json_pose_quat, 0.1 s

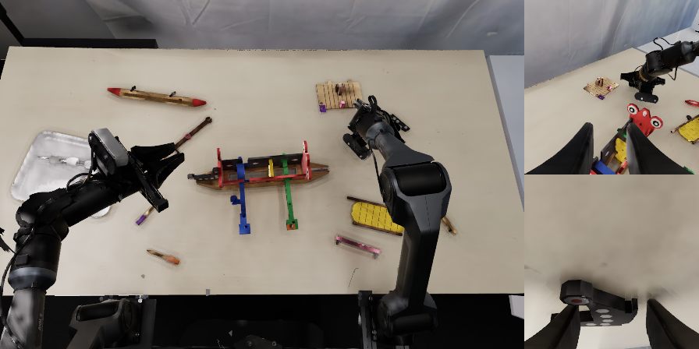R 491 -348 17, 41 -49 -77, 76 65 -1, 45. L 273 147 313, 59 -76 -27, -76 -63 14, 20. Camera 7 2 933, 34 -2 -94, 0 -100 2
{"right": {"position": [0.491, -0.348, 0.017], "rotation": [0.305, 0.394, 0.855, -0.145], "gripper": 0.045}, "left": {"position": [0.273, 0.147, 0.313], "rotation": [0.305, 0.738, -0.299, 0.522], "gripper": 0.020}}

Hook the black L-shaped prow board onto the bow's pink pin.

{"right": {"position": [0.493, -0.349, 0.015], "rotation": [0.309, 0.399, 0.851, -0.144], "gripper": 0.047}, "left": {"position": [0.273, 0.147, 0.312], "gripper": 0.021}}
